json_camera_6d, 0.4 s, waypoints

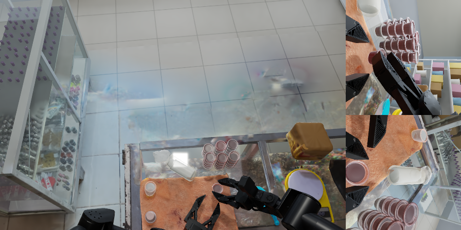R 182 296 1188, -67 -5 74, 52 -74 42, 46. L 151 348 1177, 50 -62 60, 85 47 -23, 55. Camera 1258, 1 -48 -88
{"right": {"position": [0.182, 0.296, 1.188], "rotation": [-0.535, -0.666, -0.521, 0.521, -0.745, 0.417], "gripper": 0.046}, "left": {"position": [0.151, 0.348, 1.177], "rotation": [0.136, -0.632, -0.763, 0.853, 0.466, -0.234], "gripper": 0.055}}

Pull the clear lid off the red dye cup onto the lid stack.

{"right": {"position": [0.183, 0.296, 1.189], "rotation": [-0.568, -0.611, -0.551, 0.427, -0.791, 0.437], "gripper": 0.041}, "left": {"position": [0.158, 0.351, 1.174], "rotation": [0.101, -0.623, -0.776, 0.903, 0.385, -0.191], "gripper": 0.054}}
